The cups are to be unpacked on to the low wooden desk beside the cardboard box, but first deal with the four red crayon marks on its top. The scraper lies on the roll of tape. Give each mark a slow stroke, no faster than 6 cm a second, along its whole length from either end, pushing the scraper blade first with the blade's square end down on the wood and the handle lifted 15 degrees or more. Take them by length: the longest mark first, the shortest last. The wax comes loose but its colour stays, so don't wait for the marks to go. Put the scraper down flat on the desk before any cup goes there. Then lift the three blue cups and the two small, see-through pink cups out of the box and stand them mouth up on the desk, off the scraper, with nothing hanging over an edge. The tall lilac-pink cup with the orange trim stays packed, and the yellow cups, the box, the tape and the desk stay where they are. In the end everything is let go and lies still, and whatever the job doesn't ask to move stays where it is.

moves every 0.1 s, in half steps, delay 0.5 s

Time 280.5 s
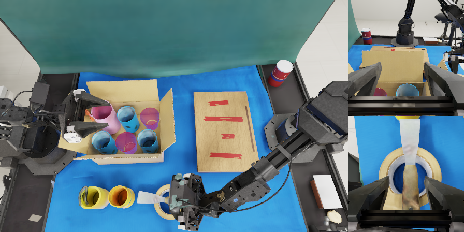C563 R498684266437577506514503599046 L456632320600502503503496400060

R508522506
R504512504
R502508502
R500506502
R500500502
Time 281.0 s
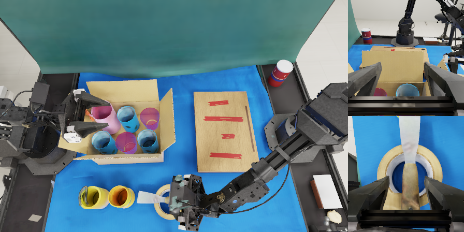C563 R499686266438578507513502599046 L456632320600502503503496400060

hold
hold
hold
hold
R500498500500500502460
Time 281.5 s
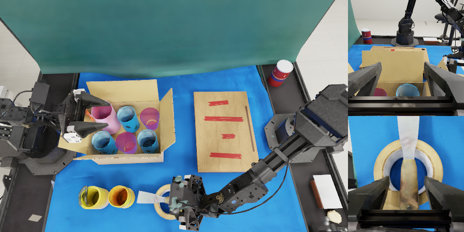C563 R500688266439579507513501599046 L456632320600502503503496400060

R500498500500500502460
R500498500500500502468
R498498500500502500475
R500498500500502500475
R500498500500500500475
R502482498
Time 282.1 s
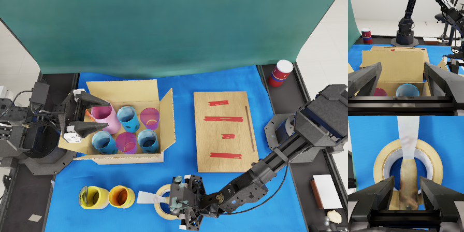C563 R500688267439579507513501599028 L456632320600502503503496400060

R508468498
R518442499
R524416497
R522420495
R520438493
R512464493
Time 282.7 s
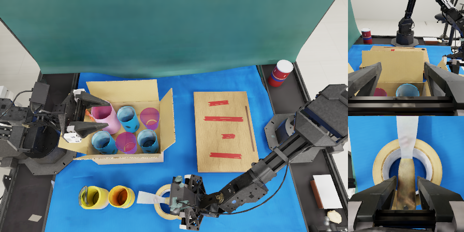C563 R500688267440579508513500599025 L456632320600502503503496400060

R506478496
R504486496
R502486494
R502486494
R502486496
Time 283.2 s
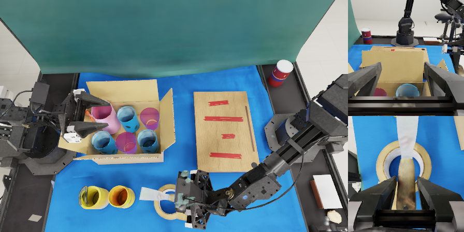C563 R504676268440579509514500599025 L456632320600502503503496400060

R500488496
R502494496
hold
hold
hold
hold
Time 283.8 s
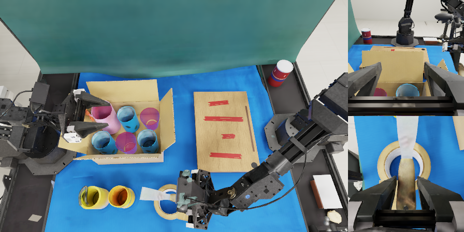C563 R504675268439579508514500599025 L456632320600502503503496400060

hold
R510500509
R519500517498500496490
R544492536498500494490
R567494556499500490490
R592494579499500484490
R605492592497500482490
R611494600497500482490
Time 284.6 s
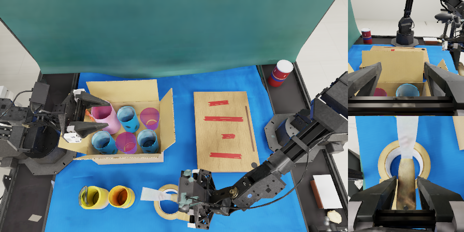C563 R505674268439579508513500599025 L456632320600502503503496400060

R613498600497500480490
R615500600499500478490
R615502598499502478490
R617504597499502478490
R617506597499502476490
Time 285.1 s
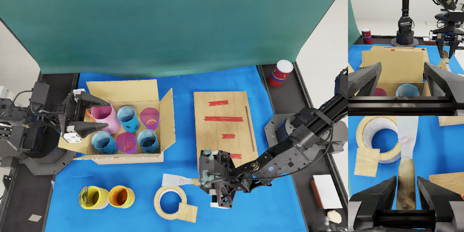C563 R526670284447585504509501600025 L456632320600502503503496400060

R617506595499502476490
R619506595497502476490
R619506593497502474490
R617504593497502474490
R617504589495504474490
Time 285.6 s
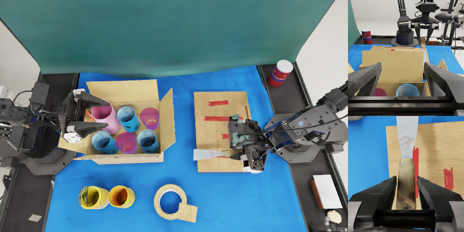C563 R549668303457590502506500600025 L456632320600502503503496400060

R617504589495506474490
R608506578493506474490
R598510569491506475490
R560528539489508483490
R527546514489508489490
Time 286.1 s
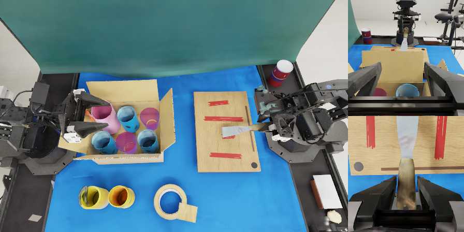C563 R575666325469595502502498600025 L456632320600502503503496400060

R502542496488500495490
R496532496490500497490
R496522496490502495490
R498516496490502495490
R498512496490502495490
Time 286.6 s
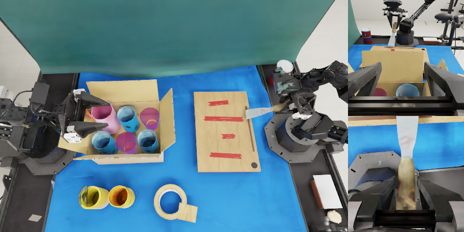C563 R595667342482598506504495600025 L456632320600502503503496400060

R498510494490502495490
R498510494490502495490
R498510496490502495490
R498510494490502495490
R500506496494502498490
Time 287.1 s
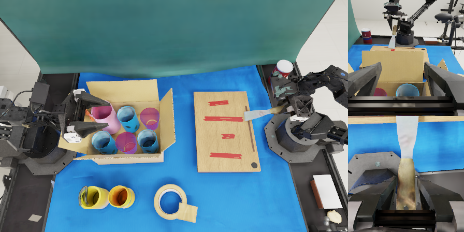C563 R596671342482598506503495600025 L456632320600502503503496400060

R500504498
hold
hold
hold
hold
R492500498498500498490
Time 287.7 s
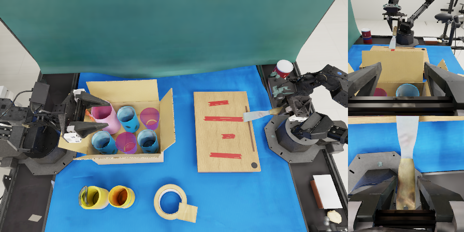C563 R595672341483599502503498600025 L456632320600502503503496400060

R484500497
R478498499500498498490
R476494503
R474492505504498498490
R472490504
R472488506504496500490
R470484506
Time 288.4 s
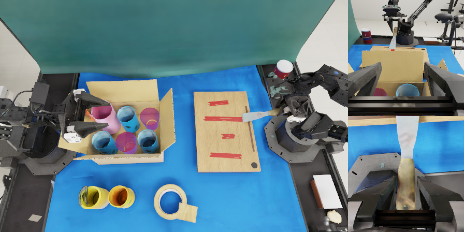C563 R594673341485599500505501600025 L456632320600502503503496400060

R469486508504500500490
R470486506
R468484506
R470484506504498502490
R468484506
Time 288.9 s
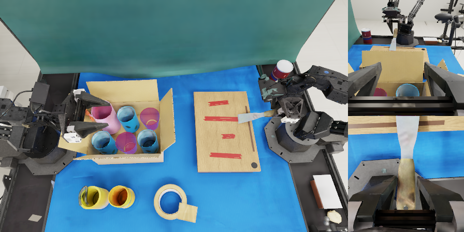C563 R590674340489599499504501600025 L456632320600502503503496400060

R468484506504498502490
R468484506504498502490
R468484506
R468486506506500502490
R468484506
